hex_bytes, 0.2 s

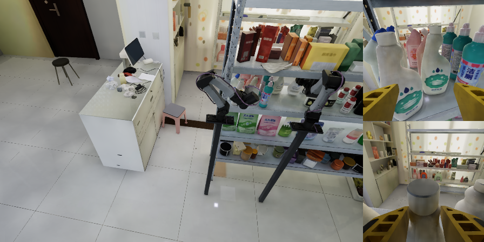R 973 844 1408, 2 2 100, 100 -4 -2, 39. L 488 853 1200, 39 9 92, 92 2 -39, 72. Camera 1031, 0 69 72, 100 0 0

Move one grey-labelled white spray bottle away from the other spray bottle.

6EE7F67F6803730827DA48008008008008008003AC
